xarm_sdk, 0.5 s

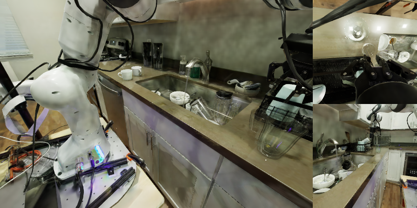R 509 -466 158, 6 16 -99, -1 99 16, 42. Camera -36 -495 337, 55 67 -49, 77 -64 0
arm.set_servo_cartesian([508.9, -465.6, 158.3, 170.9, 3.6, 179.8])
arm.set_gripper_position(402)

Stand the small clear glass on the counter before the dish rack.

arm.set_servo_cartesian([509.6, -467.6, 156.5, 170.8, 3.5, 179.6])
arm.set_gripper_position(406)
